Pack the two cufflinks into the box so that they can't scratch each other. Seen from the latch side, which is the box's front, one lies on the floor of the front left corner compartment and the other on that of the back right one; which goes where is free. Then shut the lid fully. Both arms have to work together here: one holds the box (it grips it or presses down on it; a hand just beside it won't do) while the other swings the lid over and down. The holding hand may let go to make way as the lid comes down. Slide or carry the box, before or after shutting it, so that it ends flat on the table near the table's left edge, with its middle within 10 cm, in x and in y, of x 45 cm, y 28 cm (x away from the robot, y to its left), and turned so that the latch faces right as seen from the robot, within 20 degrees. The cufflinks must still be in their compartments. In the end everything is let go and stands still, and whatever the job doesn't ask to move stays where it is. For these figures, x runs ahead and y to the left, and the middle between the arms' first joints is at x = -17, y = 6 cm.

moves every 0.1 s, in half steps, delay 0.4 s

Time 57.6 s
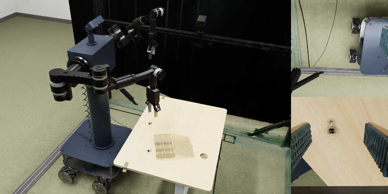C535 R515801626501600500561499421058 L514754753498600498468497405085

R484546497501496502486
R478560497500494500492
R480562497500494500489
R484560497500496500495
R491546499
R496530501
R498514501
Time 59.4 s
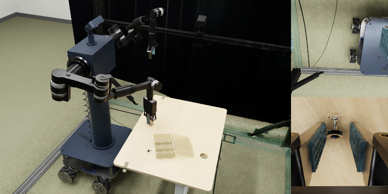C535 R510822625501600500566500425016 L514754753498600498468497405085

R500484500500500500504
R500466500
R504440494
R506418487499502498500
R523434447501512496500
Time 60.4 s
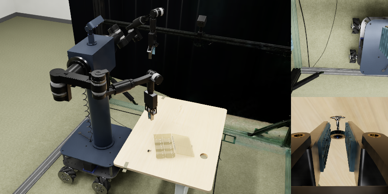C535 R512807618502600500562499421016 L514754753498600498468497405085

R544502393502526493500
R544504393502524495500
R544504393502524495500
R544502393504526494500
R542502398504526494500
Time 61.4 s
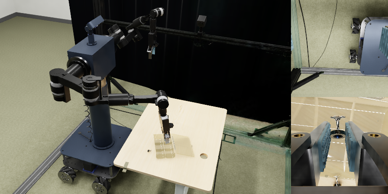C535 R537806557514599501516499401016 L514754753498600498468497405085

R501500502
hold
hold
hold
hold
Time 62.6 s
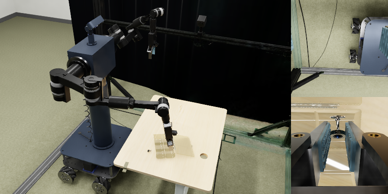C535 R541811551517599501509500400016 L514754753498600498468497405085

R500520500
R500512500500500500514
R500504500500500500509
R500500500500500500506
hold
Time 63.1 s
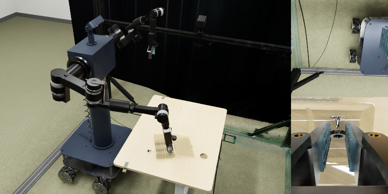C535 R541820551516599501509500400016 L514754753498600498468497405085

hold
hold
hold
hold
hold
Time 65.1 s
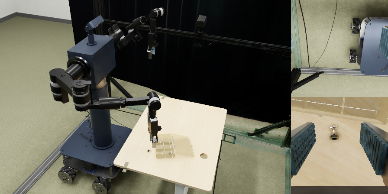C535 R512806558502600500523499403051 L514754753498600498468497405085

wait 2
R494516500500492500493
R489534500500484500493
R486554503500480500483
R485568499500478500489
R489556500500488500494
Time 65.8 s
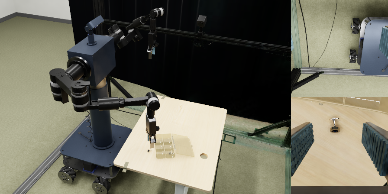C535 R510807558500600500525500403054 L514754753498600498468497405085

R496540499
R498522501
R498506501
hold
hold
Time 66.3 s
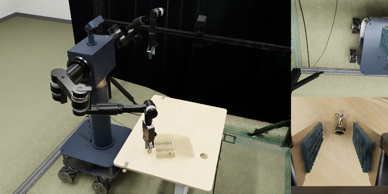C535 R507821558500600500539500408034 L514754753498600498468497405085

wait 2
R500500500500500500476
R500500500500500500476
R500500500500500500483
R500500500500500500494
R500500500500500500494
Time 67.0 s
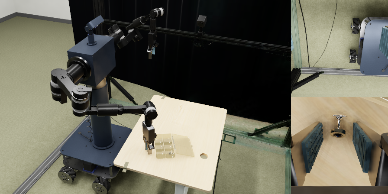C535 R507822558500600500539499408027 L514754753498600498468497405085

R502500499500500500494
R500484500500500500504
R500468500
R503440503
R506420506500502500500
R533436539500516500500
R556458571500530500500
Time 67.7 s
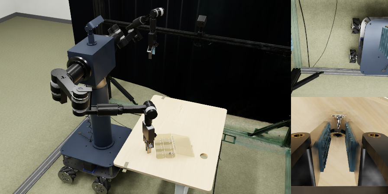C535 R506820558500600499539499408016 L514754753498600498468497405085

R559482581500530500500
R555500576500526500500
R540506558500518500500
R528504541500514500500
R514502521500508500500
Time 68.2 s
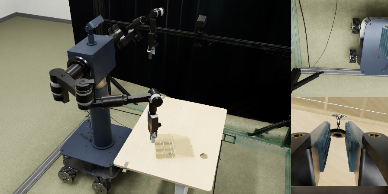C535 R516806569500600500521500402016 L514754753498600498468497405085

R502500506
hold
hold
hold
hold
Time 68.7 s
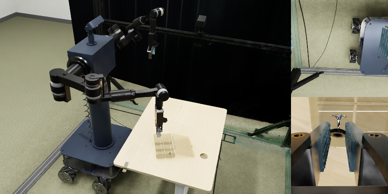C535 R523806578500600500510500400016 L514754753498600498468497405085

R501512502
R501524502
R500542500
R498554501
R498548501
R498538501
R498528501
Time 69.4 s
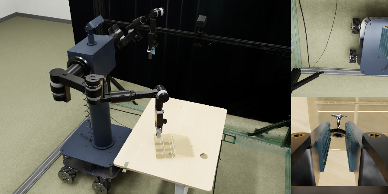C535 R523811578500600500509499400016 L514754753498600498468497405085

R500520500
R500510500500500500514
R498502501500500500509
R500500500500500500506
hold
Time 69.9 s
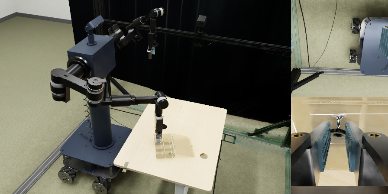C535 R523821578500600500509500400016 L514754753498600498468497405085

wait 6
R500482500
R500462500
R501440502502500493500
R501426504501500485500
R507448508504500463500
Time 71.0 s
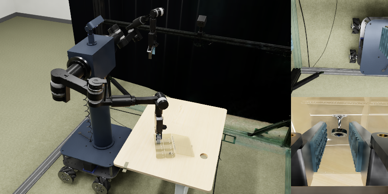C535 R522821579500600499510500400025 L514754753498600498468497405085

R505480509504500464500
R499488509505498454500
R506492523507500431500
R500502523507500425500
R498528513503498448500
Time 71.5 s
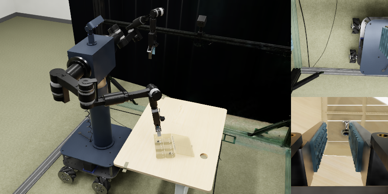C535 R524807581518598502510500400025 L514754753498600498468497405085

R495550508502496471500
R499550503502500489500
R497546499
R498524501
R499506503
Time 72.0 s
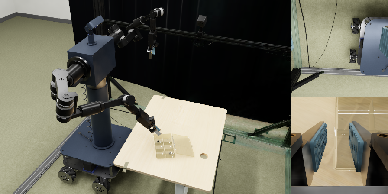C535 R525810587566574507510500401025 L514754753498600498468497405085

hold
hold
hold
hold
R500500500500500500475
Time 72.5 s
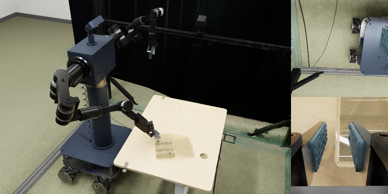C535 R524817587567574507510500401025 L514754753498600498468497405085

R500500500500500500475
R499500498500500500487
hold
hold
hold
R500486500 L517512494495478504500
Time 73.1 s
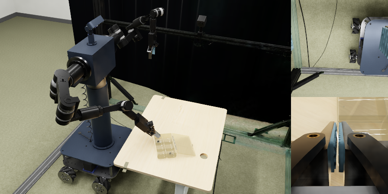C535 R525816587567574507510500401002 L514754753498600498468497405085

R501472502 L536526487492456507500
R503472531500490500498 L551538482489440510500
R506476557497478499498 L558544477485430512500
R510486588499468498498 L558546479485428512500
R514494610500462500498 L560546478486428514500
R516498615500460500498 L560546476484428514500
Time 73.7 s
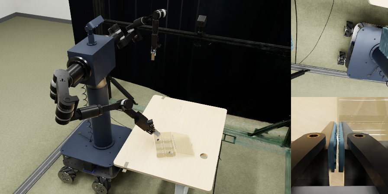C535 R524813589566574508512500401002 L521759750495599491498491400085

R516498620500458500498 L561548476485428516500
R517500619500458500498 L561548474486428520500
R520498620502456499498 L560550472487430522500
R523498622503456501498 L557554471486432526495
R524498621503456501498 L557556471485432529495
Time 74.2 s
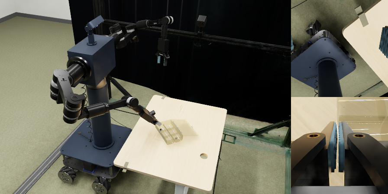C535 R528811617559575530546499411002 L538771744495596473566482427085

R528498620503456501498 L558556466486434531493
R531498621501456502498 L555556465484436533500
R528496613501460502498 L555558463481436537494
R531498597501464502498 L554558461482438538494
R521508575503474501498 L555560457481440541490
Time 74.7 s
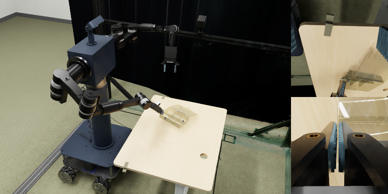C535 R535811648541575552579499439002 L554785736495590456599499486079

R511518554503484501498 L555562457478442544494
R503524526500492500498 L553562458478442544492
R497524514 L555562459480442544495
R500516500 L555562459477442542491
R500504500 L553562458477442542494
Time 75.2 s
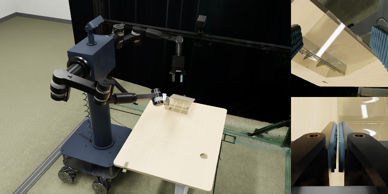C535 R542813670524575562594500465002 L570801726495578437583538541067

L543552465481452537493
L534540471485464529500
L517522483493482515500
L503508497
hold
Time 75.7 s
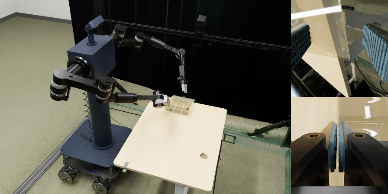C535 R542816671524575562594499465002 L584816715506563422532573561055

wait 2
L500504481
L501508461
L500512447
L500512436
L501472461
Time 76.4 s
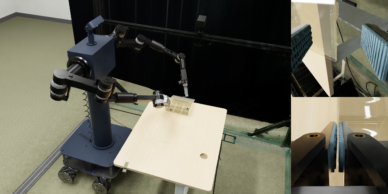C535 R542816671524575562594499465002 L587820712508561421521576561053

L501432485
L504416501501500497495
L500412500503502497495
L496412489513500495487
L493418479523500492491
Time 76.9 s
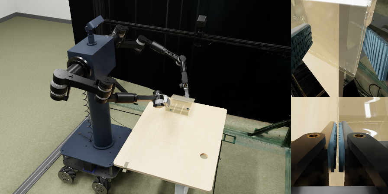C535 R542816671524575562594499465002 L587816702508561421521576561053

L486428462540502481487
L483436447555502476494
L479448437564504472491
L477462432570504470500
L477480430572506470500
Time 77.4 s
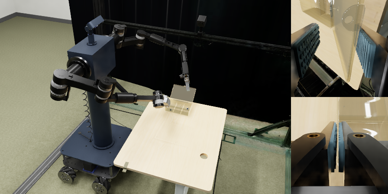C535 R542816671524575562594499465002 L584794696512574434524562574036

L476490428569506473500
L474504429551504482500
L472516429536504487500
L475530437524502491507
L476538440517502494507
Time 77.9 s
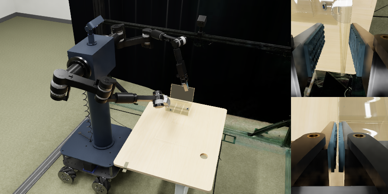C535 R542816671524575562594499465002 L579785679533594490533499594027

R500500500500500500522 L480536456509502497509
R500500500500500500521 L485530469506500498507
R500500500500500500518 L492516484504500499505
R500500500500500500505 L498504494
hold
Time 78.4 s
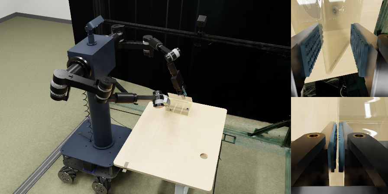C535 R542816671524575562594499465004 L573793663540591509534477591032

hold
hold
R494480483 L501504497
R488460468 L501506496
R482434445 L500510494500500500506
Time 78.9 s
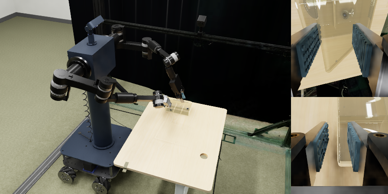C535 R542816671524575562594499465021 L572795662540591510533475591034

R477416425 L500516489500500500506
R468426418499500498517 L495530485500500500511
R462442418499500498517 L491540482500500500509
R458452430500500500529 L490542484500500500510
R457460435500502500520 L490540489498500501506
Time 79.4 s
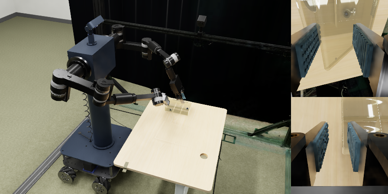C535 R537803662523574563594500465021 L572797660540591511533475591037

R456460437500502500529 L477526485492500503505
R456460437500500500520 L463512481487500505500
R463464443499500498525 L462506484487500505500
R465468451500502500516 L466504487489500504500
R482484473500502500510 L480502492493502505500
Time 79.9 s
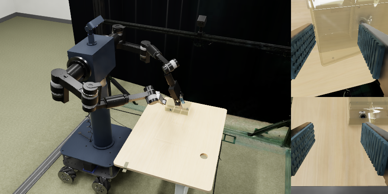C535 R524790644523574563594500466058 L569807656540591508533477592046

R497496491 L495500498
hold
hold
L500502500
L500504500
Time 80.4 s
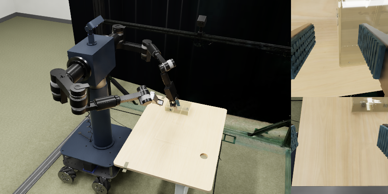C535 R517784635524574563594500465082 L562808653536593500534486593047

L500506500
L500506500
L500504500
L500504500
L500506500
L500506500
L500504500
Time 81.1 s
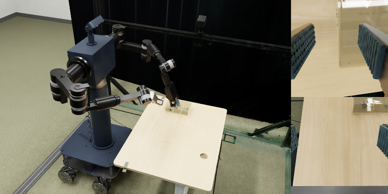C535 R517784635523574563594500465082 L562808653536593500534487593047

L500504500
L500504500
L500504500
L500506500
L500506500
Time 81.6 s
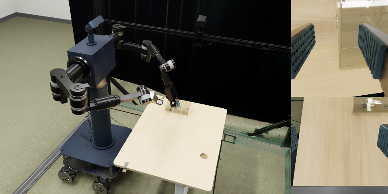C535 R517784635524574563594500465082 L562810653536593500534487593047

L500500500
hold
hold
L500498500
L498496501
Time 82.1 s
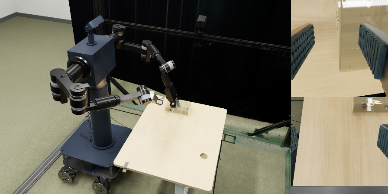C535 R517784635524574563594500465082 L562810653537593500534486593048

hold
L500486500
L500474500
L498452505500500500506
L496434512500500500506
L494420525500500500519
L489412536500500500517
L489416536500500500524
L491424533500500500516
